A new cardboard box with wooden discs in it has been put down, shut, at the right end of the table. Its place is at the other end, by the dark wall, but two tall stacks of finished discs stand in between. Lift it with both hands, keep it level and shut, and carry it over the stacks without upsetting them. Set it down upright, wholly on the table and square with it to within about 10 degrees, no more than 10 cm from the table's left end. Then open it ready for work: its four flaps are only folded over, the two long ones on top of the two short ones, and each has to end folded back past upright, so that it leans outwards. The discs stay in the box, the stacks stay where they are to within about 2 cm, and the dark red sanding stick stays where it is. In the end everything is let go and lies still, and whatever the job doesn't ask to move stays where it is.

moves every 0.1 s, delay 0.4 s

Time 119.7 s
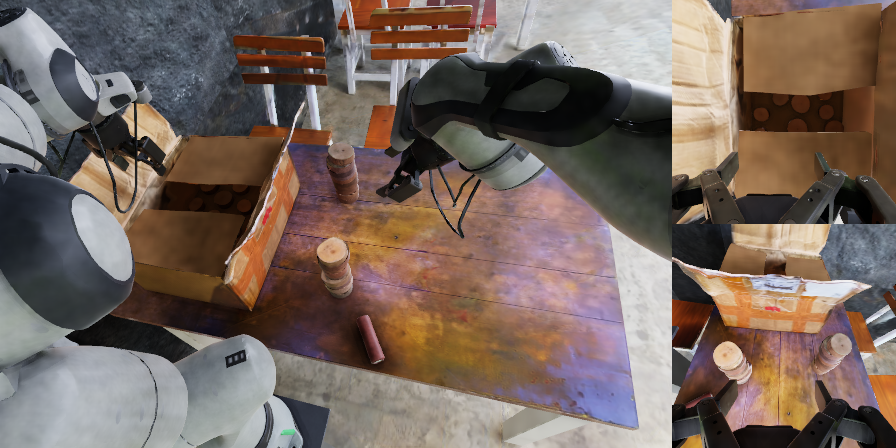C555 R499641373437574526524487596087e565551249 L374641390499599511597503477087e427550275

L531499488503499499500
L529498488503499499500
L527498489503500499500
L524498490503500499500
L520498491503500500500
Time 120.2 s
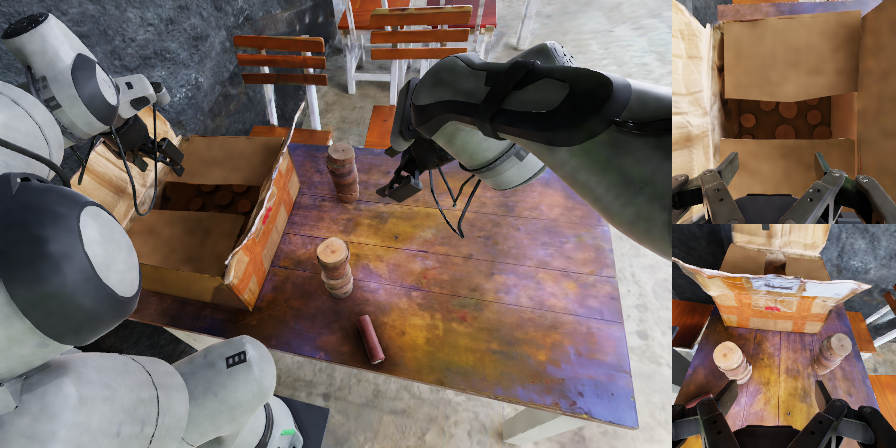C555 R499641373437574526524487596087e565551249 L383644390502599512597501476087e428550273

L517499492
L516499493
L516498493502499500500
L516498493
L514497493503500499500
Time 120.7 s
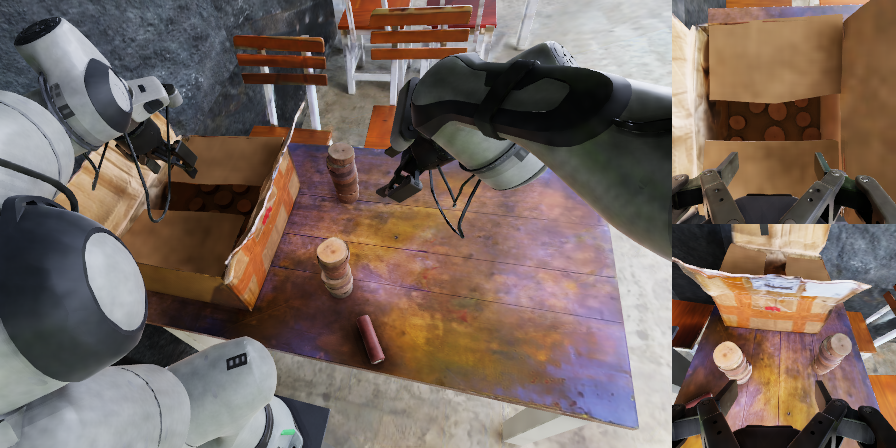C555 R499641373437574526524487596087e565551249 L391644388504599514597500476087e431550269

L511497493
L509497493
L507497494
L506497494
L506497495
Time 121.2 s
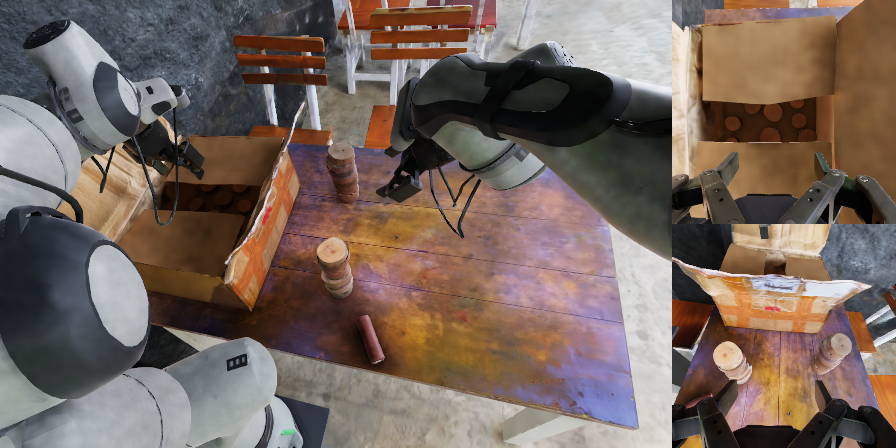C555 R499641373437574526524487596087e565551249 L395645388504599515597499476087e432550267

L506497495
L505497495
L503497495
L501498497
hold
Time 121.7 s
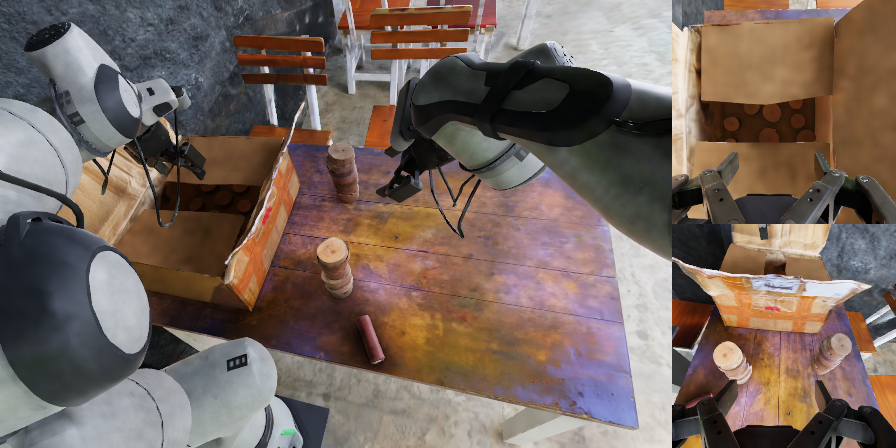C555 R499641373437574526524487596087e565551249 L396645387505599516597499476087e432550266

hold
L499501502
L500501502
L500501502
L500501502
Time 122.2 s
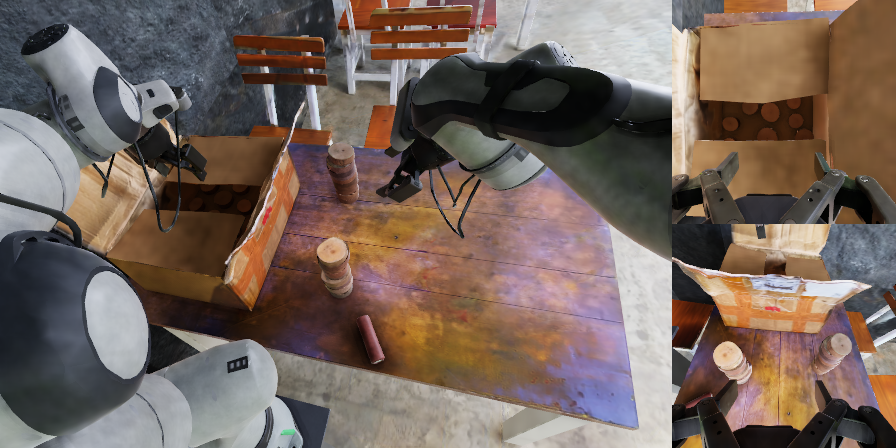C555 R499641373437574526524487596087e565551249 L397644386505598517597500476087e433550263

L499501502
L499501502
L499501502
L499501502
L494514508503499499500
L490527513507499499500
L489531513508500498500
L487539512509501498500
L486540513510502497500
L486541514511503498500
L485543515512503498500
L485544516512503498500
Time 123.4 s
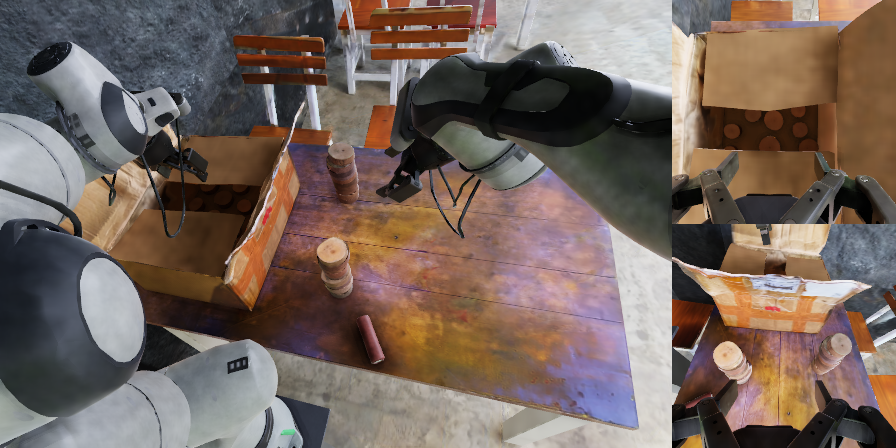C555 R499641373437574526524487596087e565551249 L395650390505597524598500478087e431550265

L485543516512503499500
L484544516512503499500
L484544517512502499500
L483543517511502500500
L483541522511503501500
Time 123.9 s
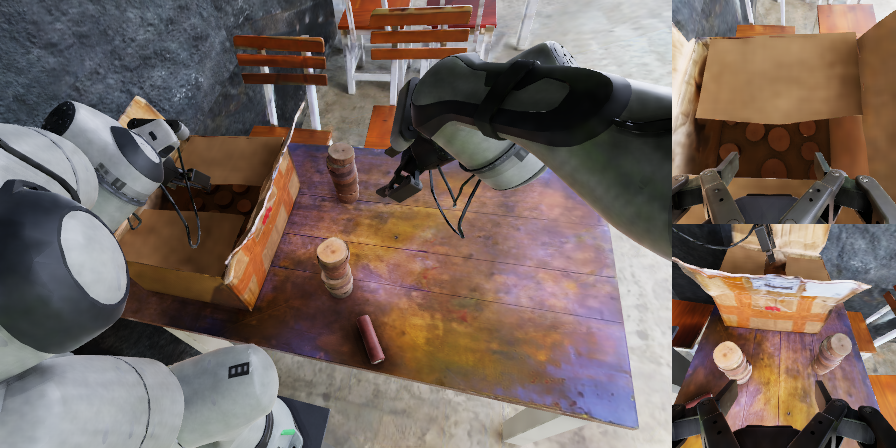C555 R499641373437574526524487596087e565551249 L389665396510591540598498479087e426550275

L482540528511503501500
L483534529510503501500
L488526531507503501500
L494517533504503500500
L498504531503502500500
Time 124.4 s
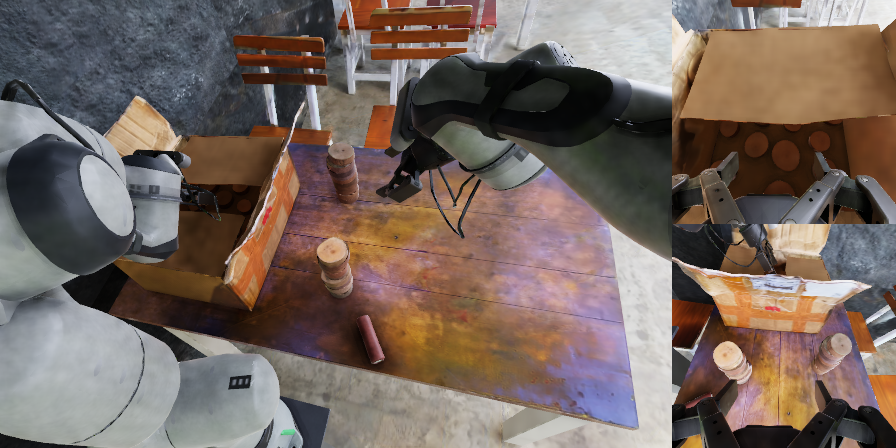C555 R499641373437574526524487596087e565551249 L385681400514583554598498479087e421552290

L501494529503502500500
L503483520503502500500
L504476513
L504471507
L503465503
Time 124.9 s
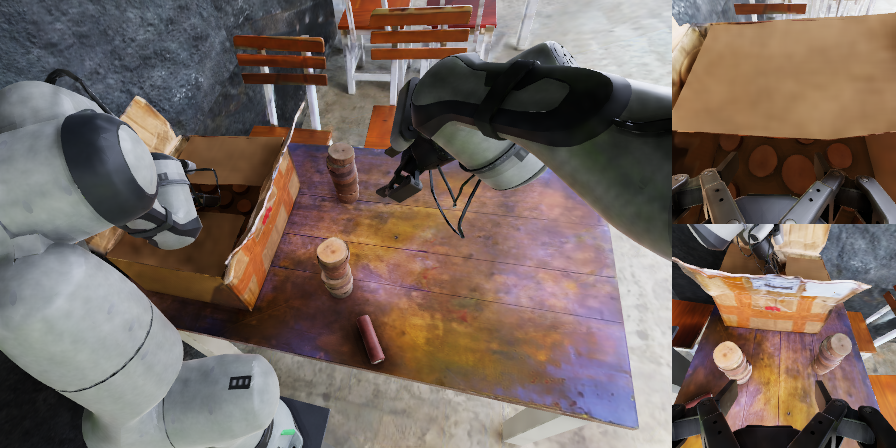C555 R499641373437574526524487596087e565551249 L382690409514580558598499478087e419557304

L504452504
L506440507
L508431516500501500500
L512427522498501500500
L514429529496502501500
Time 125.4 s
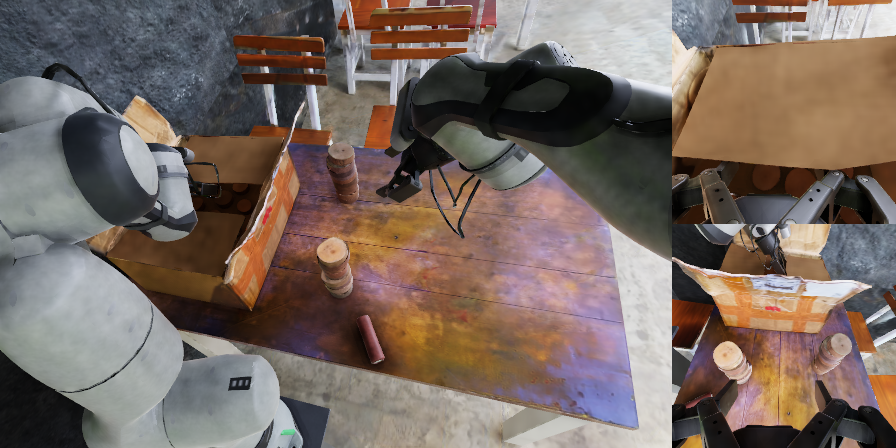C555 R499641373437574526524487596087e565551249 L382684414514580559597500478087e420556303

L514432534494502500500
L513441541492502501500
L511448546489502501500
L509462548489502502500
L506475550488501503500
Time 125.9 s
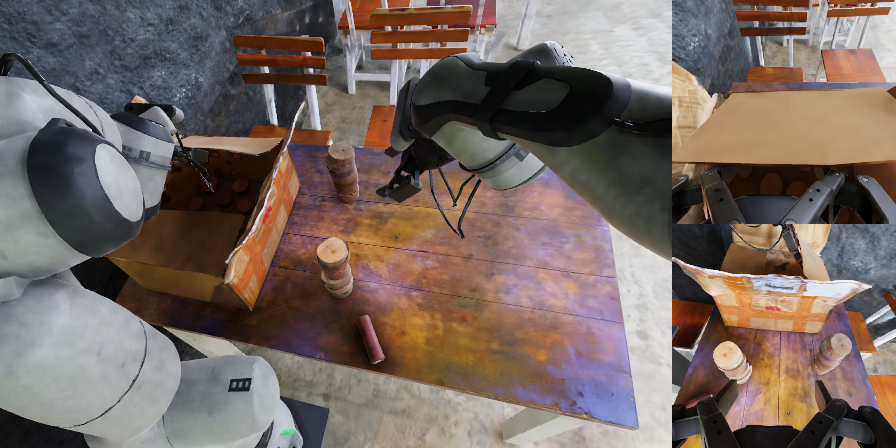C555 R499641373437574526524487596087e565551249 L384662422512582556598501478087e421553294

L503487550488501504500
L503496551487501504500
L502500552487501504500
L501501552488500504500
L500505552488500504500
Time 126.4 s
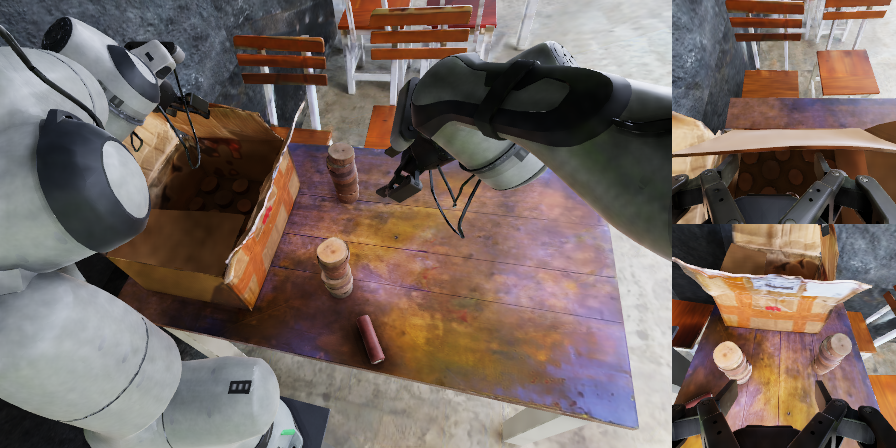C555 R499641373437574526524487596087e565551249 L391643437512587547597499477087e422554298

L500509552488500505500
L499511551487500505500
L498512545488500505500
L495512540489500505500
L489514513487500506500
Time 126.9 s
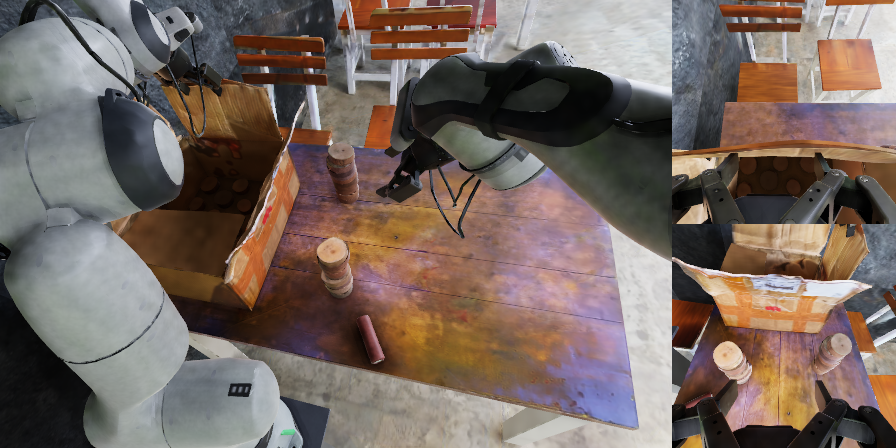C555 R499641373437574526524487596087e565551249 L395642453511592537597498477087e422561314

L483515487484500507500
L481511476486500506500
L480508465485500506500
L480508458484499506500
L481510453483499506500
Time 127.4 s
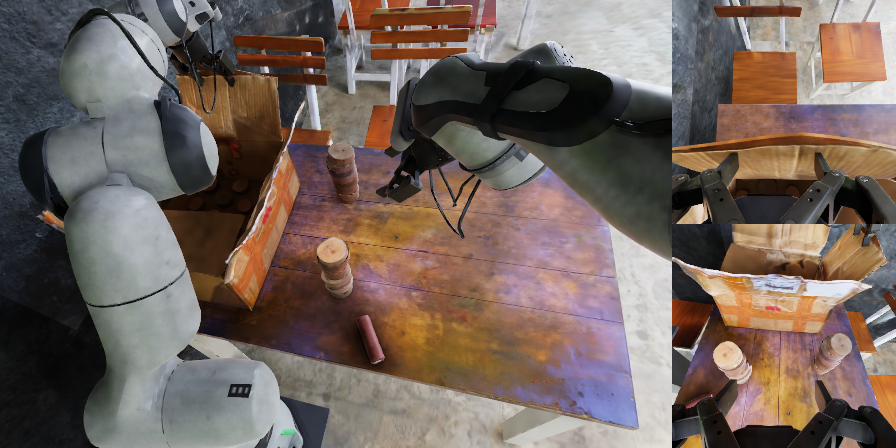C555 R499641373437574526524487596087e565551249 L399648466508597522597497476087e421577333

L482511450483499506500
L483512447482500507500
L483512444482500506500
L484512442482500506500
L484511441482499506500
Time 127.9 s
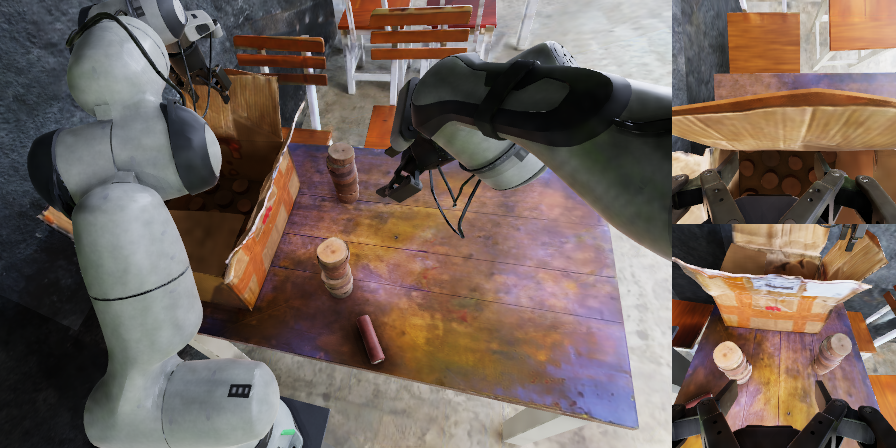C555 R499641373437574526524487596087e565551249 L395653457504600507597497476087e421580335

L485509440482499506500
L485509440482499506500
L485509440482500505500
L485508441482500505500
L485509441482500505500
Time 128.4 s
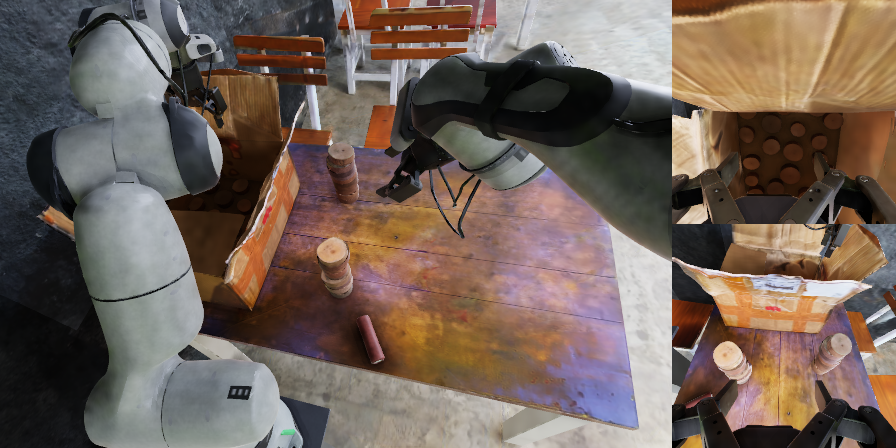C555 R499641373437574526524487596087e565551249 L390660440498599485597498476087e421579334

L485508441482500506500
L485508441482500506500
L486511443483500505500
L487515445484500505500
L487517447485500505500
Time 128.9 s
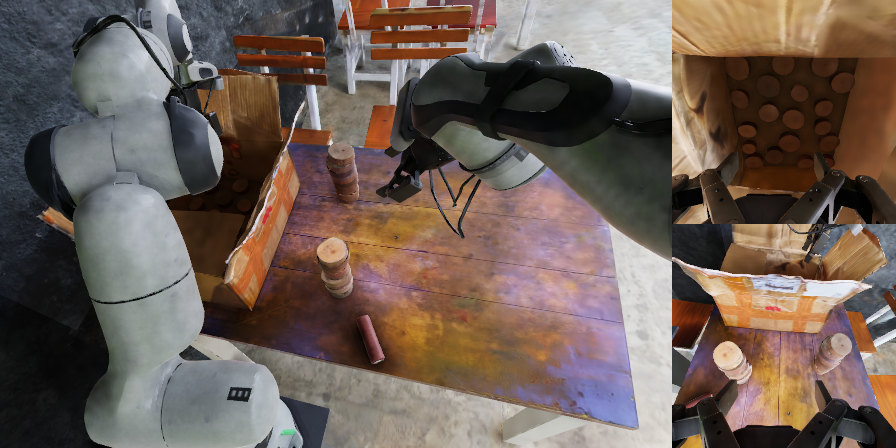C555 R499641373437574526524487596087e565551249 L385666422493593465597498477087e422578333

L488522452487501504500
L489527456489501504500
L489530461491501504500
L487530461494501504500
L486529459495501504500
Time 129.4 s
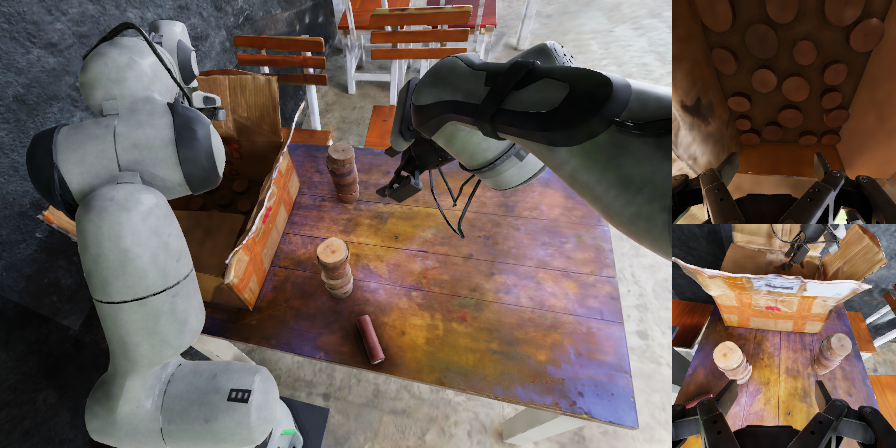C555 R499641373437574526524487596087e565551249 L382674408490586450597498477087e423578333

L487520466496501503500
L488508468498501503500
L489498471499501502500
L491484477
L493473482
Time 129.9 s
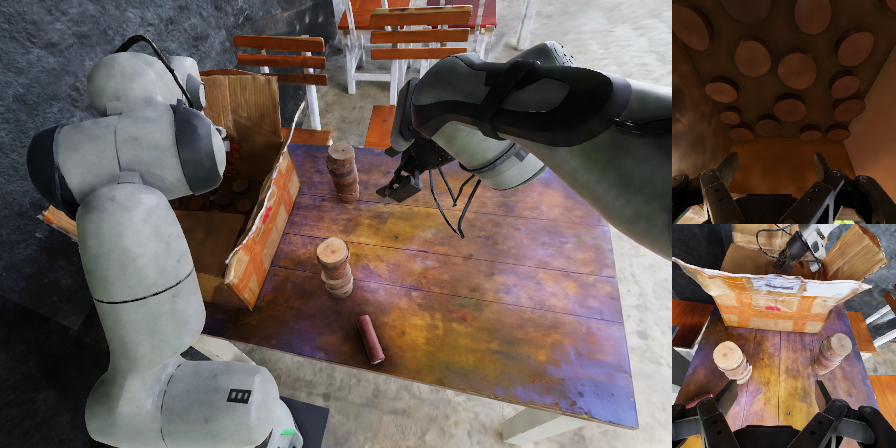C555 R499641373437574526524487596087e565551249 L379687394488580441597498478087e423578333

L495465487
L496462488500502502500
L495451483499502502500
L494443478498502502500
L492435468500502501500
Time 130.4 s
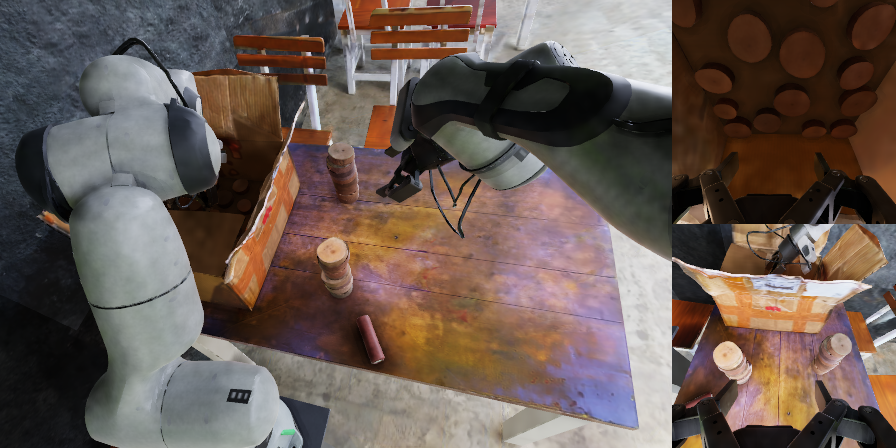C555 R499641373437574526524487596087e565551249 L377688388488579440598498479087e423575331

L490430458502502500500
L489430448505502499500
L488431441507502497500
L492451450505503497500
L492459445508503497500
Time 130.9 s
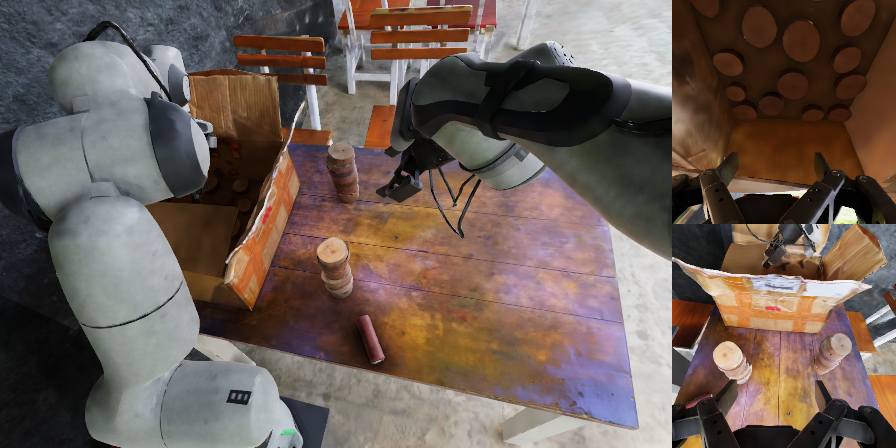C555 R499641373437574526524487596087e565551249 L376672387487581442598500478087e423568323

L491465440511503497500
L489474437513504497500
L488479436514504497500
L489484438515504497500
L489492439515504498500
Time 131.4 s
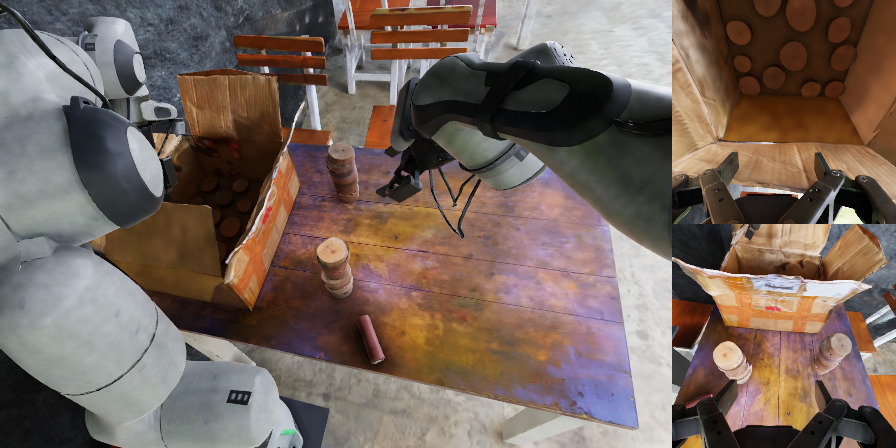C555 R499641373437574526524487596087e565551249 L373652373490586450598500480087e421556300

L490499441515504498500
L490503443514504498500
L491506445514504499500
L491508448513504499500
L495502463511504500500
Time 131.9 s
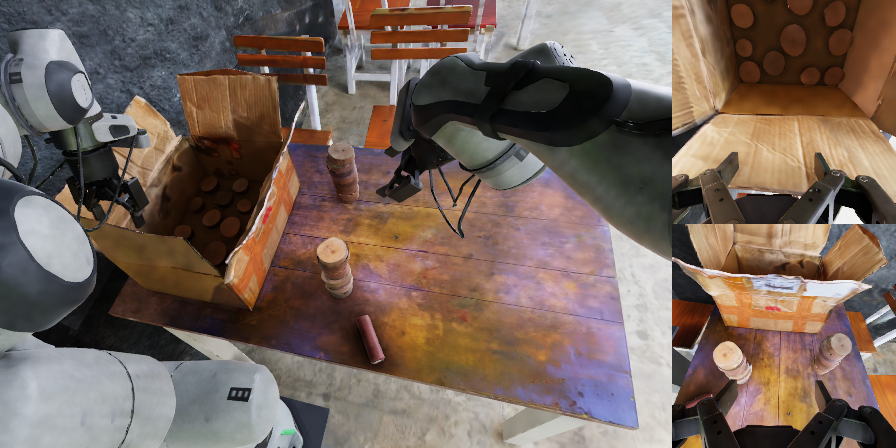C555 R499641373437574526524487596087e565551249 L368645355494594465598499480087e419550272

L498497478510504501500
L502481505508504502500
L504468526508504502500
L506455539508504501500
L509445546508503500500
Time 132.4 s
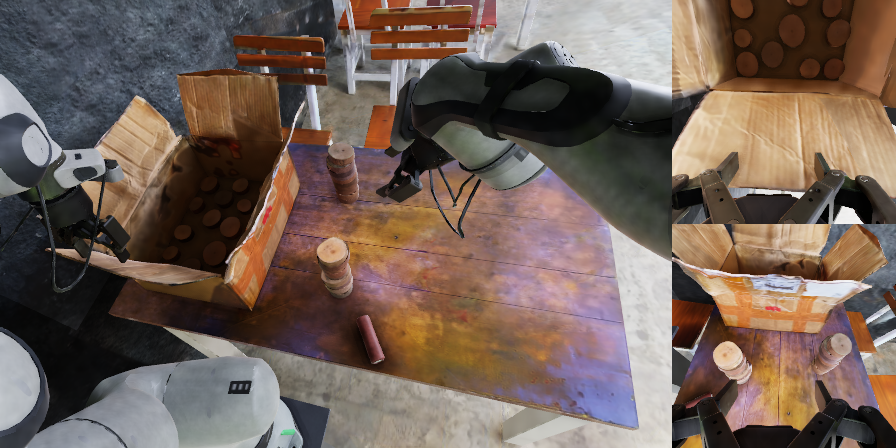C555 R499641373437574526524487596087e565551249 L365648339499598480598497480087e420553249

L508436542509502499500
L506432536508501499500
L503450521504501499500
L501470509
L501487501
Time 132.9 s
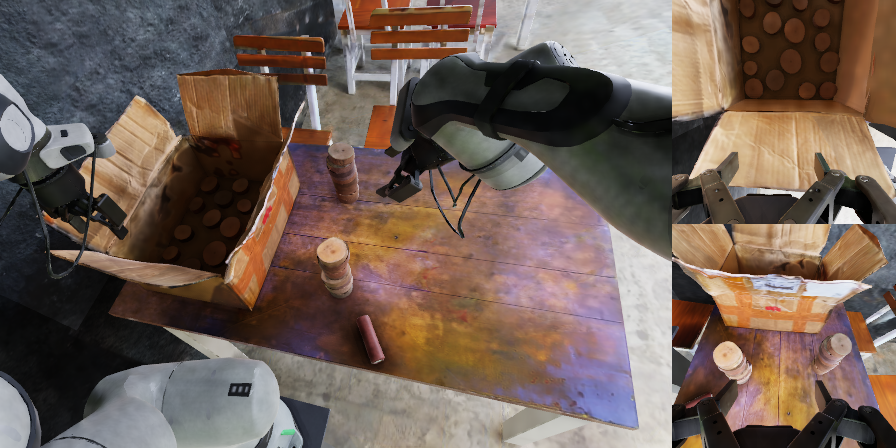C555 R499641373437574526524487596087e565551249 L368636350499600493597500478087e419554245

L501496498
L501497498497501500500
L501496498
L501495498
L500495499
